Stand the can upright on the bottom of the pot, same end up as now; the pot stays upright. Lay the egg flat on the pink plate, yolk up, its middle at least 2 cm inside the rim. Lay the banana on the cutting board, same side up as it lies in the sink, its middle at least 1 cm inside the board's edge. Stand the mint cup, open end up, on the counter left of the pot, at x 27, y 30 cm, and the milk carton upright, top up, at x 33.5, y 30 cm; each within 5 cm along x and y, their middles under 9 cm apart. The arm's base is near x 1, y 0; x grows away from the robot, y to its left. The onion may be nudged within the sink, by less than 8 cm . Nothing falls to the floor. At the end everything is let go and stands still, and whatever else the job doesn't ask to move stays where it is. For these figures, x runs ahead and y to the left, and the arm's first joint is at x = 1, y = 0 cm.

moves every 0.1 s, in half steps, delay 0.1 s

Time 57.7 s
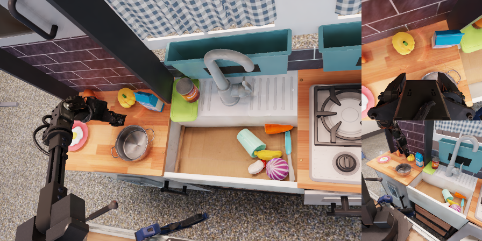C562 R398652311509596525407499537053

R532500512508498497500
R531500513508496497500
R532498512506496496500
R530498511505498498500
R522498509505498498500
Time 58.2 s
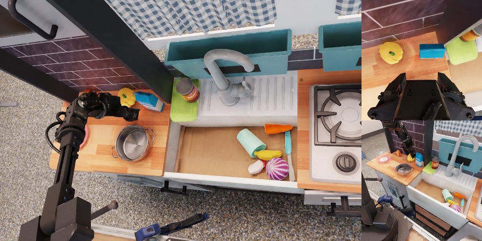C562 R405652313510595528406500534053

R518498509505498498500
R516498508505496498500
R518498509505498498500
R518498509507498499500
R514498507
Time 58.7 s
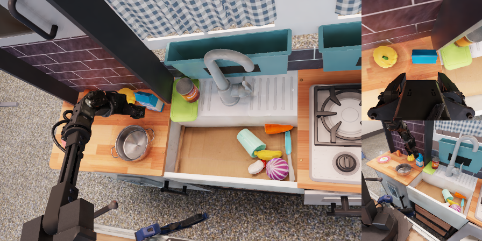C562 R409653314511595531405501532053

R508498506
R504498504
R500496504
R502496505
R503498504
R501496503
R501496503
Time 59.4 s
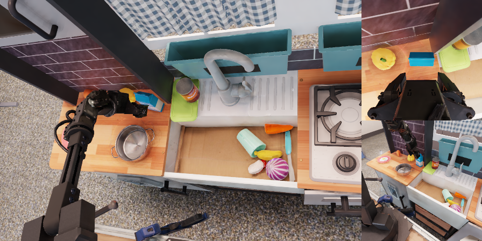C562 R410652315511594532405500532053

hold
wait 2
R505514513
R508526529
R510528529
R510534525
